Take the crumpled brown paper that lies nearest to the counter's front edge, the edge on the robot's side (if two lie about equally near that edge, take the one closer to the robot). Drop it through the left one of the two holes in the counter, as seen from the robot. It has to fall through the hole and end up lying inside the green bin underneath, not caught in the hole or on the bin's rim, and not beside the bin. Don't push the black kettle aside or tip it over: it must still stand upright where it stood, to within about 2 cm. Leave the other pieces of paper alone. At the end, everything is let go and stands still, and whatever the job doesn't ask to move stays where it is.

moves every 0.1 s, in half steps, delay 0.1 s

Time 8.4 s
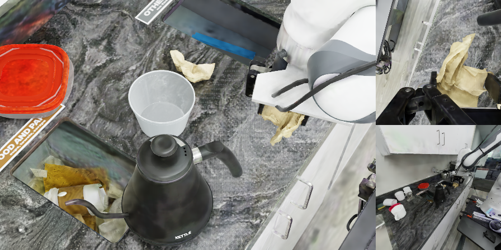C556 R529701393491599506404490526067e621585324

R385420563520502522490
R373436558520502522490
R359452553518502520490
R348472544517502515490
R338488537515502513490
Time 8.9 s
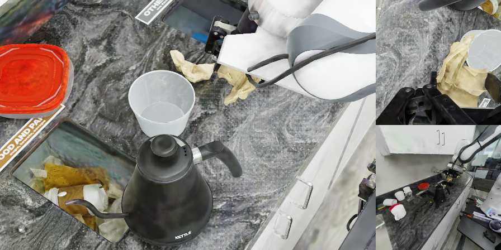C556 R509686401476595518407472523067e617584327

R331508526513502511490
R326524518509500511490
R325546506505498506490
R326560496502496504490
R331576484498494502490
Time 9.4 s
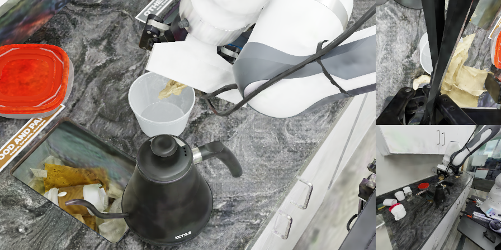C556 R484688402472592527407467518067e600583340

R333586476492494499490
R342598469488494495490
R350606464485494491490
R365614459479492484490
R375620454478492480490
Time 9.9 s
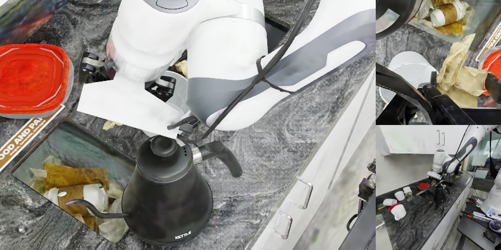C556 R465701397476594524405472514067e583587360

R393618457476492476490
R409614462476492474490
R428600474476492474490
R443586481476492474490
R457566488476494478490
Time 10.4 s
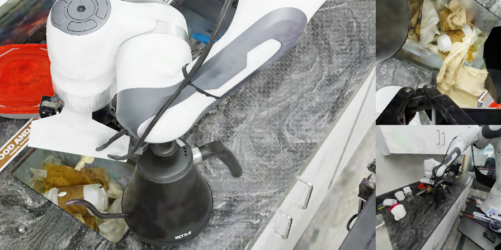C556 R452720390493599509401492511067e565601375

R467548489477496482490
R471532490485498491490
R473522488488498495490
R477516486492498497490
R479512484494500500490
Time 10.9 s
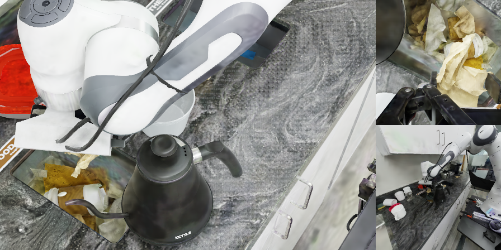C556 R450725390501600502401500510067e559608380

R481512486
R483512487
R487514489
R491510493
R494506498
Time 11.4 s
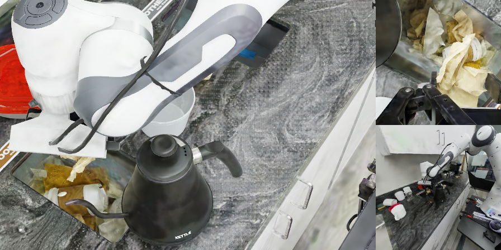C556 R448726388501600500400501510067e558610380

hold
hold
R502496500
R502496500
hold
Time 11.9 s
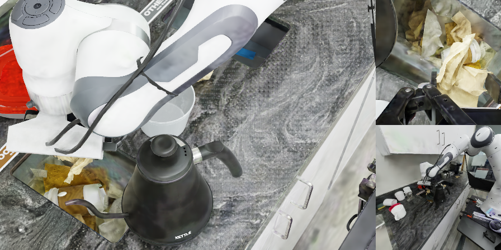C556 R448727388500600500401500510067e557611381

R504498500
R504498500
R504498500
R504498500
R504498500
R504498500500500500522
R504498500500500500522
R504498500500500500522
R504498500500500500515
R504498500500500500506
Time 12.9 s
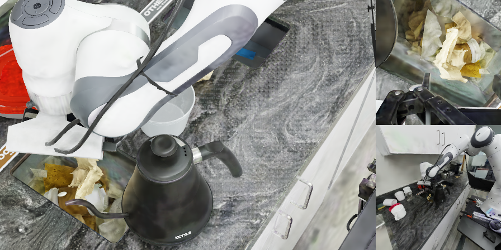C556 R448726388500600499401500510089e557610381

R504498500
R502492502505500506500
R502484504511502513500
R505464510518504524500
R512446521526506530500
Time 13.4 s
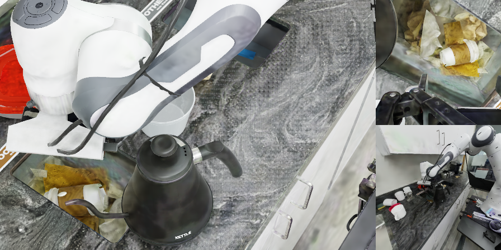C556 R447725388498600501401498510088e559608380

R535424535529510533500
R555408545529512533500
R574398548526512530500
R588394551524512528500
R602396548520510524500
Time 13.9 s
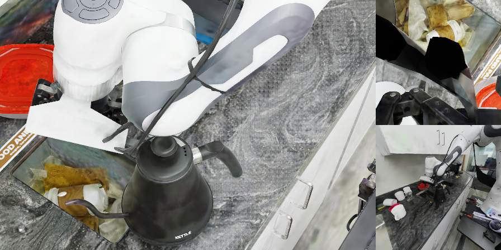C556 R451711394480597514404478515088e570596371

R611400543516510521500
R608414531511508517500
R604426525509506513500
R585444515507502509500
R567458510505500506500
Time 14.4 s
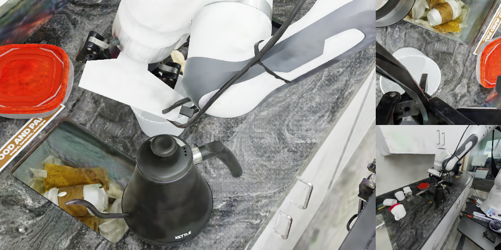C556 R471694402472593523408468521088e588584354

R542474505505498506500
R520484506506496504500
R504492504504496504500
R496496506502496504500
R490496505502496504500
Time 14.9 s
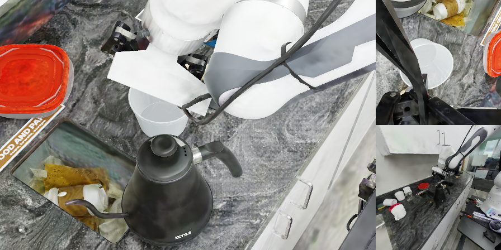C556 R477691402472593524408467521088e594582346

R490496505502496504500
R490496503502496504500
R494498503
R496500502
hold
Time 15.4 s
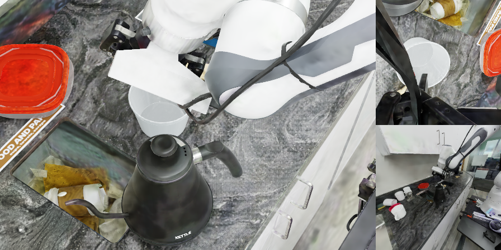C556 R476691403470592525408465519088e594582346

hold
hold
hold
hold
hold
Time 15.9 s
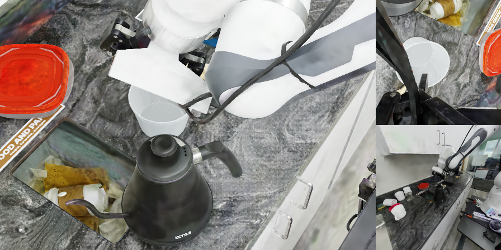C556 R476691403470592525408465519088e594582346

hold
hold
hold
hold
hold
